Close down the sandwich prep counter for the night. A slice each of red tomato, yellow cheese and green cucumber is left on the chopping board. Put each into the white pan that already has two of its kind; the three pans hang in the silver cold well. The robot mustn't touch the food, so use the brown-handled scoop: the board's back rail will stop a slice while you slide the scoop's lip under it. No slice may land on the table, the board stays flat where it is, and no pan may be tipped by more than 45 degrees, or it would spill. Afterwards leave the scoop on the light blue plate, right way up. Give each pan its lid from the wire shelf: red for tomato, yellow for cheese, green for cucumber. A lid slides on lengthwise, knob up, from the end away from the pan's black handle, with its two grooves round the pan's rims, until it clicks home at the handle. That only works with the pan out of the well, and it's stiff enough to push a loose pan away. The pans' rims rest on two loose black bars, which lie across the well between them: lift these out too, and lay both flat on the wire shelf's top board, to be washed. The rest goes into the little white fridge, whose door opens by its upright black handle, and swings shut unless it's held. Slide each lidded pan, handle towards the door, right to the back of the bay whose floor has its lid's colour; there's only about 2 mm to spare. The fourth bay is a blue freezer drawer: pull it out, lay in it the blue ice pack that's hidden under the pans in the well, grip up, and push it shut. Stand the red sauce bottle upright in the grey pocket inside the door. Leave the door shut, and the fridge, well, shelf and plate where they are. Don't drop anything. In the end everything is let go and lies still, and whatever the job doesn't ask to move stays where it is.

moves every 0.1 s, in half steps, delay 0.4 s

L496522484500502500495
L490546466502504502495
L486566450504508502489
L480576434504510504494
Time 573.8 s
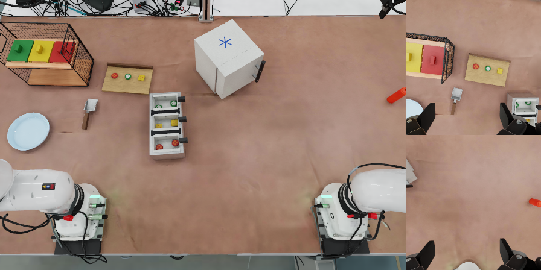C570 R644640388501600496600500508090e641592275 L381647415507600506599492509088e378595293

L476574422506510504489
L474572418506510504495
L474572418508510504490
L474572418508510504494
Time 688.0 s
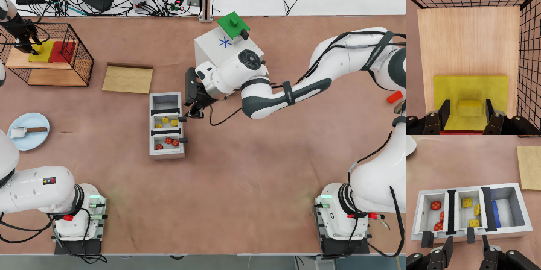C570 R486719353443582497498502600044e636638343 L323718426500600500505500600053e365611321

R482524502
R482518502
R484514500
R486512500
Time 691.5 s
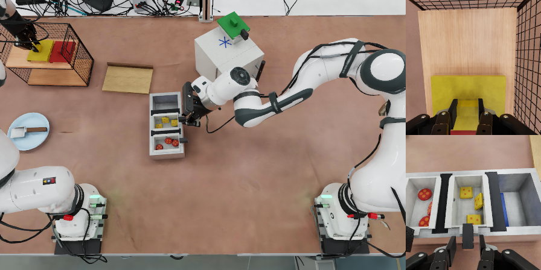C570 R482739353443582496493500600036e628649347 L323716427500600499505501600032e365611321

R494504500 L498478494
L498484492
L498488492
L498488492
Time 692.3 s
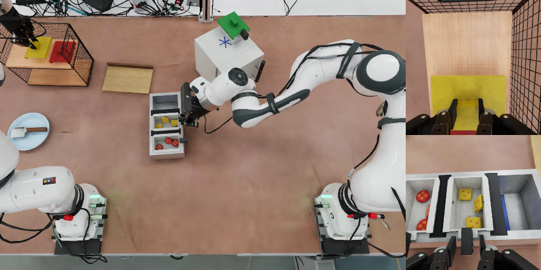C570 R481740353442582496494500600036e627651347 L324712427501600499505500600032e365611320

R504498500 L498500494
R504498500 L500504494
R504498500 L500504496
R504498500 L500504496
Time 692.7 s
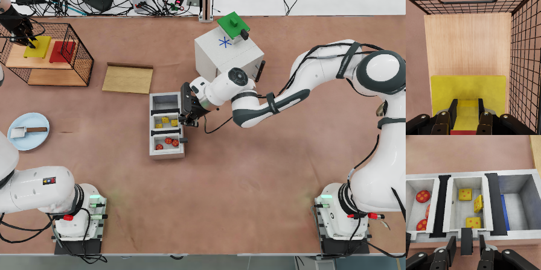C570 R481740353442582496494500600036e627651347 L324710427501600500505500600032e365610320

R504498500
R504498500
R504498500
R504498500 L500498504
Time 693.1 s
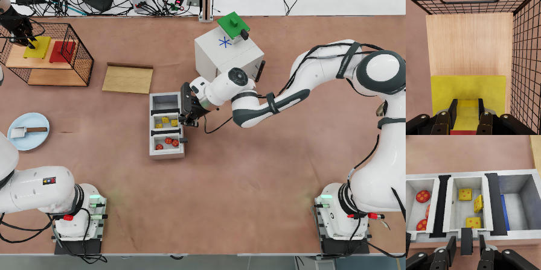C570 R481740353442582496494500600036e627651347 L323710426501600499505501600032e365610319

R504498500 L500500504
L500500504
L500502504
R502498498
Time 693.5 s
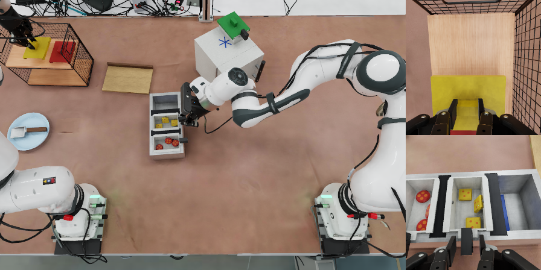C570 R481740353442582496494500600036e627651347 L323710426501600499505501600032e365610319

R502498496
R502498496
R502500498500500498464 L498500472
R502500500502500498464 L496500442
R504500500502500498465 L498498414
R504500500502500498482 L500494398
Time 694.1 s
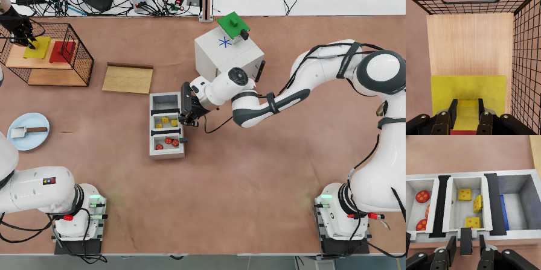C570 R481740353442582496494500600036e627651347 L324710426500600500505500600032e365609319

R502500502500500498483 L502490390
R502502502500500498483 L504490388
R500482502500500498483 L506492390
R500462502 L508492392502506498490
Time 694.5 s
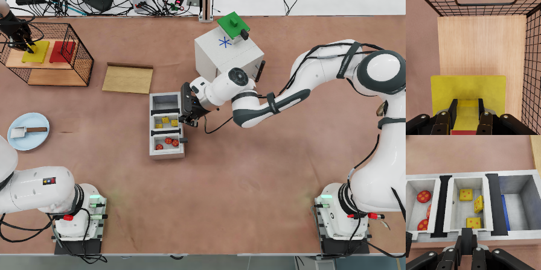C570 R481740352442582496493500600017e627650347 L322711420500600499504501600032e366607315

R500434502 L522492398502510498490
R502412500 L536492404502514498490
R504402498 L558490420502520498490
R504400496 L574488436502522500490
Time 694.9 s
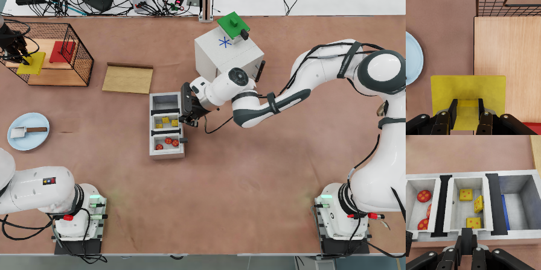C570 R481739353443582496493500600017e628650347 L322711404500600499503501600032e367600303

R502406502 L588488452504526500490
R500410508 L596486464504528500490
R492436534 L596488468504528500490
R484460560 L594486470504528500490
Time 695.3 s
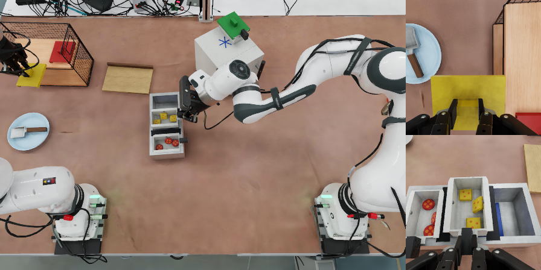C570 R480728353443582498493498600017e630646346 L327711391500600498507502600032e369595292

R474480582494500502490 L590486470504528500490
R466490594492500504490 L590486470504530500490
R464496564490500504490 L588486470504530500490
R462502534488500506490 L588486470504532500490
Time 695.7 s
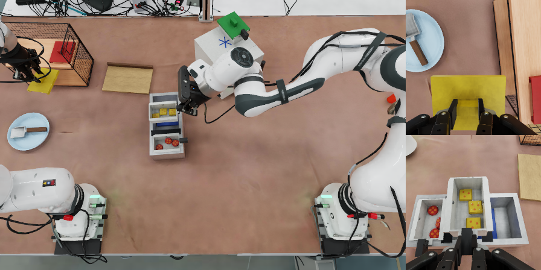C570 R481716356444583499493497600017e632641344 L341711385500600498519502598032e372593282

R464506506486498506490 L588486468504534500490
R466506494486498506490 L586486468504536500490
R470504496488498504490 L588486468504538498490
R474502498488498504490 L588486468504538498490
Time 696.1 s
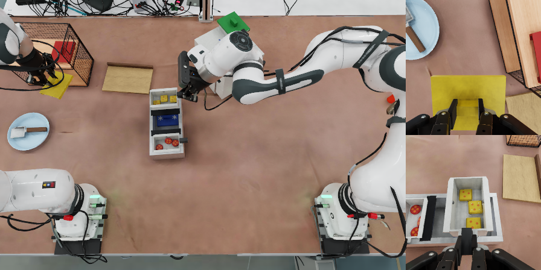C570 R481713368445583502494494600017e632642345 L355711380501600499531501595032e375592275

R476502502490498504490 L588486468504540498490
R484502502494500504490 L590486468504542498490
R490504502 L592486466504544496490
R498502500 L594486466504544496490
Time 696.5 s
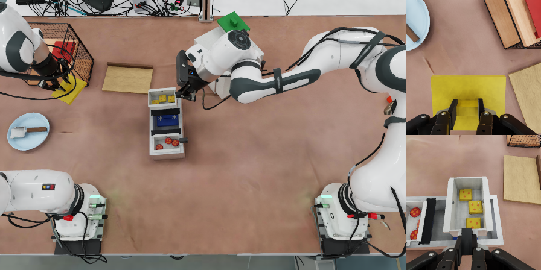C570 R480714368444583499494497600017e631644345 L369711375500600498547501588032e376592268

L596486466504544494490
R504496500 L598488466504544494490
R504494500 L600488466502544492490
R504494500 L600488466502544492490
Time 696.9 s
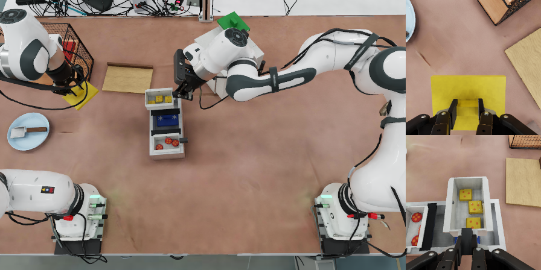C570 R477714368443582496494500600017e629646346 L381711369499600499564502577032e377592263

R504494500 L600488466502544492490
R504494500 L600486464502544492490
R504496500 L602486468502542492490
R504496500 L602486472502538492490
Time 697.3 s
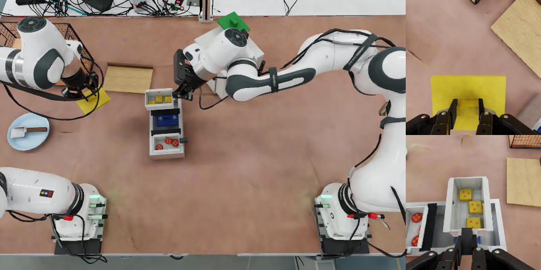C570 R477715368443582496494501600017e629647346 L395712364498600499579502561032e376593258

R504498500 L576486482502528492490
R506500500 L572486490502518492490
R506500500 L566488498500512492490
R506502498 L566488500500510492490
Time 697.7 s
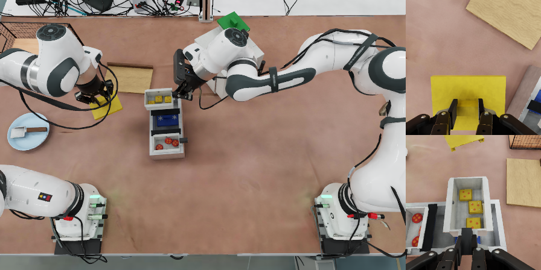C570 R476714368442582496493500600017e629647346 L408712358499600499591502542032e376593256

R506504498 L558488502500508492490
R504504500 L556490506498504492490
R504504500 L552490510498502494490
L550490512496500494490
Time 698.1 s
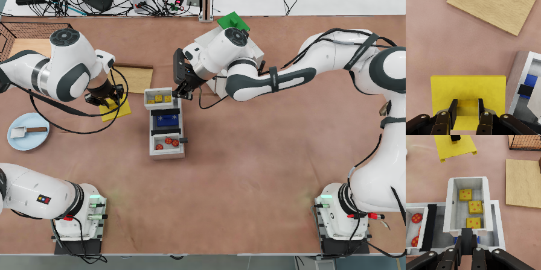C570 R476714368442582496493500600017e629646346 L417712355499600500594501533032e376593256

L552492514496500494490
L552492514496498494490
L552494514496498494490
L552494514496498494490
